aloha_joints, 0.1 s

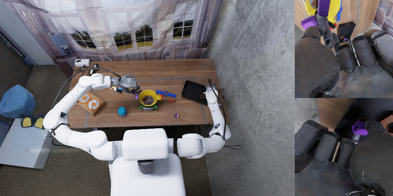R joints -45 -58 -19 -77 -49 -11 33, 553 -581 39, -15 -29 -94, -88 48 -1, 18, tips -47 -153 229, -47 -180 231, -17 -148 130, 6 -146 128, 25 -145 122. L joints -11 73 61 -116 19 -45 -18, 438 63 352, 29 -11 -95, 43 -87 23, 16, tips -75 152 217, -77 178 218, -37 148 124, -17 150 123, 3 155 118. Camera -130 -5 1335, 46 -2 -89, -5 -100 -1
[-0.187, 1.266, 1.072, -2.028, 0.323, -0.777, -0.317, 0.17, -0.075, 0.152, 0.217, -0.077, 0.178, 0.218, -0.037, 0.148, 0.124, -0.017, 0.150, 0.123, 0.003, 0.155, 0.118, -0.783, -1.013, -0.332, -1.348, -0.851, -0.185, 0.568, 0.19, -0.047, -0.153, 0.229, -0.047, -0.180, 0.231, -0.017, -0.148, 0.130, 0.006, -0.146, 0.128, 0.025, -0.145, 0.122]

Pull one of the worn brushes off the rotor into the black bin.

[-0.187, 1.266, 1.072, -2.028, 0.323, -0.777, -0.317, 0.00, -0.075, 0.152, 0.217, -0.076, 0.177, 0.217, -0.037, 0.148, 0.124, -0.017, 0.150, 0.123, 0.003, 0.155, 0.118, -0.766, -0.993, -0.346, -1.326, -0.863, -0.190, 0.563, 0.00, -0.047, -0.153, 0.229, -0.047, -0.180, 0.231, -0.017, -0.148, 0.130, 0.006, -0.146, 0.128, 0.025, -0.145, 0.122]
